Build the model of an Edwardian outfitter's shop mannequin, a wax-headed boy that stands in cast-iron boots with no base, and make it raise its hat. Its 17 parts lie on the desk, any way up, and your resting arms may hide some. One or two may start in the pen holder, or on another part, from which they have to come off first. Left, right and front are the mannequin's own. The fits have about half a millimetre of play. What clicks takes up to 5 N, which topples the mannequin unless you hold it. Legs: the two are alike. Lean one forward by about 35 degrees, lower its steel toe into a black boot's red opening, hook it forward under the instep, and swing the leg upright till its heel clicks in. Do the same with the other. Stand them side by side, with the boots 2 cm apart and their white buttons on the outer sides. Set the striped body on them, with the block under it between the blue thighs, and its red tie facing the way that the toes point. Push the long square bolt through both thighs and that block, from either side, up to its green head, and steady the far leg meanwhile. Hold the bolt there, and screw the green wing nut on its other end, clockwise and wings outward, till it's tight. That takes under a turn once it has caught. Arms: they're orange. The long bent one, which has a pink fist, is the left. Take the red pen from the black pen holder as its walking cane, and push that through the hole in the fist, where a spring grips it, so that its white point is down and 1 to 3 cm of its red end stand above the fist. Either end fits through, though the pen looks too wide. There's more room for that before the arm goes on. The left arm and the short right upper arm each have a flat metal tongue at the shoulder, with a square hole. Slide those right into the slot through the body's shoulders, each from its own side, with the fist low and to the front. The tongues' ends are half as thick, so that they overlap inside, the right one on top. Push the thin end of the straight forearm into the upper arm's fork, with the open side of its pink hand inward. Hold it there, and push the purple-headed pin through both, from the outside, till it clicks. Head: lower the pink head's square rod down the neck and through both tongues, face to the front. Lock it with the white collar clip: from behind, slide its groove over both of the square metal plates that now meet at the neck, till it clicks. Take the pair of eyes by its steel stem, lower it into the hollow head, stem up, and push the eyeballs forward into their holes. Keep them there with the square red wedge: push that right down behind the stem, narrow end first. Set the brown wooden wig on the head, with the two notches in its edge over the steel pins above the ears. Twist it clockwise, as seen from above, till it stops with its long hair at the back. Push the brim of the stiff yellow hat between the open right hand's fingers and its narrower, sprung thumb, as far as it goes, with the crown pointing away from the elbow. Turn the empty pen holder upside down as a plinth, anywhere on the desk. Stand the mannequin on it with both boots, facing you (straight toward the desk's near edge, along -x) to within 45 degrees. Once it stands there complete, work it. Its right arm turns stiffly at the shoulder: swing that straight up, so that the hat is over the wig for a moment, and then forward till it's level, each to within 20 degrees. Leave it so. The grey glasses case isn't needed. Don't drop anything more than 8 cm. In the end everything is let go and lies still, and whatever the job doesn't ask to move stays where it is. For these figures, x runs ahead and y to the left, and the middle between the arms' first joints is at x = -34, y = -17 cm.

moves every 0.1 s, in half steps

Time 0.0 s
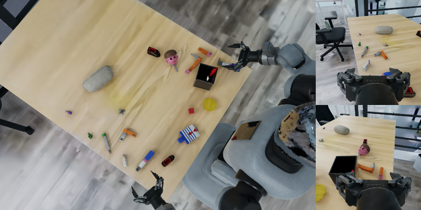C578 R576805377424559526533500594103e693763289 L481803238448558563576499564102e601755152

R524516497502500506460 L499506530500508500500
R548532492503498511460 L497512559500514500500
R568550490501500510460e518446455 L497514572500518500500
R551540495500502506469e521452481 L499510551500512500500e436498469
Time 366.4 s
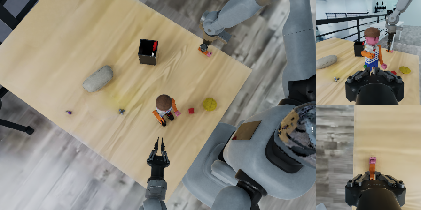C578 R559838398498600501446500416015e603682387 L504786278507538592600500493013e520698142

R502466499
R498442480491500505490
R497428457481502512490
R492428433474504518490
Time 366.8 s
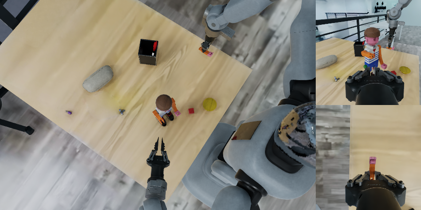C578 R558826392492599492446489417015e611675386 L504786278507538592600500493013e520698142

R492438419469504522490e577470493
R491442409467504522490e573478493
R494442412468506520490
R491440407467506521490
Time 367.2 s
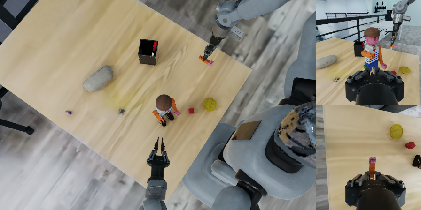C578 R555813374477593470447462424015e626672385 L504786278507538592600500493013e520698142

R487442408467506522490
R483454417472506519490e542496494
R484464427475506516490e519494494
R487468435479504515490
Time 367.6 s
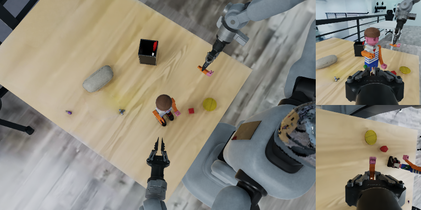C578 R552804358463581455450442436015e635672384 L504786278507538592600500493013e520698142

R495482462488504508490
R490484459488504508490
R479478446483506512490e501504502
R477472430477506513490e502510506
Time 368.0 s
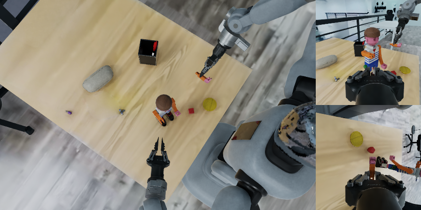C578 R548800348456573447453431445015e638674384 L504786278507538592600500493013e520698142

R491486457485502507490
R485488457486502508490
R473482445483506513490
R471478431479506515490
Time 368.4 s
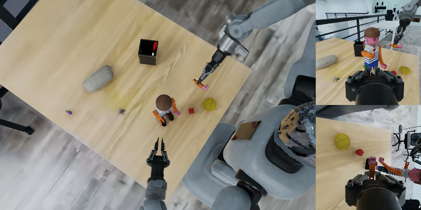C578 R544797338449563442457422454015e638677386 L504786278507538592600500493013e520698142

R483486451486504508490
R480488454486504508490
R471484444483506512490
R469484432479506513490
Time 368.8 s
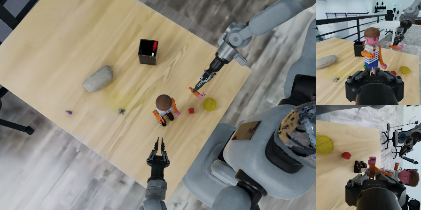C578 R539794327442552437461415465015e638683389 L504786278507538592600500493013e520698142

R479488450484504509490
R479490452486504508490
R469486445483506512490
R469486432479506513490
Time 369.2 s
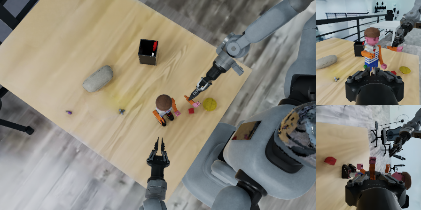C578 R533791317436540435467408477015e633690392 L504786278507538592600500493013e520698142

R481492451486504508490e481538512
R481492451487504506490e478538511
R469486445484508511490
R469484430481508512490
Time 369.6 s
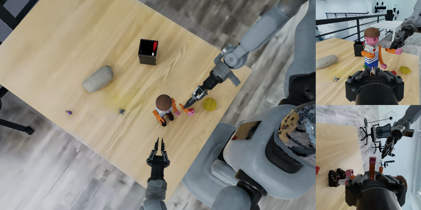C578 R527789307430528435473404488015e626699395 L504786278507538592600500493013e520698142

R483492449487504506490
R483492449488504508490
R469486445484508511490
R470488430480506510490
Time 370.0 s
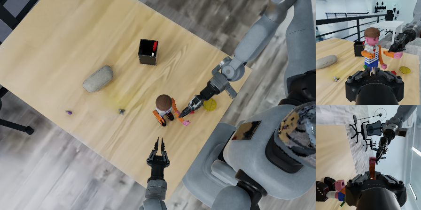C578 R521786296425517436479402499015e616708396 L504786278507538592600500493013e520698142

R481490451488504508490
R481494458490504507490
R475488459488506508490
R478492456490504507490
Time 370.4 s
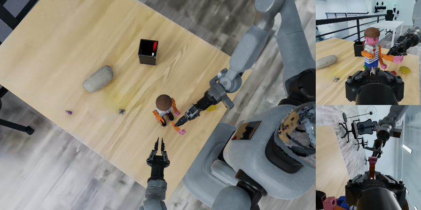C578 R517784287422508438485401507015e606717395 L504786278507538592600500493013e520698142

R481494466492504507490e437520486
R484494474493504504490e435510484
R491500476497500503490
R494500487
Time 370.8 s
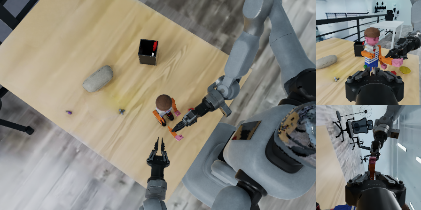C578 R514783282421503439488401512016e597720392 L504786278507538592600500493013e520698142

R491500498499502502490e467494489
R487500506e463486488
R489504503500500500490
R487504506
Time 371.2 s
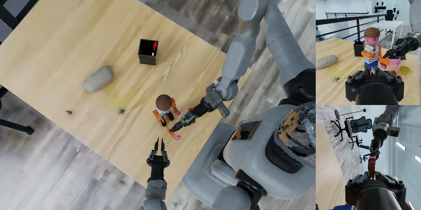C578 R512784282420502440488402513016e592719390 L504786278507538592600500493013e520698142

R487500506499500502490e474490491
R487498506e469486488
R495504504
R499502502
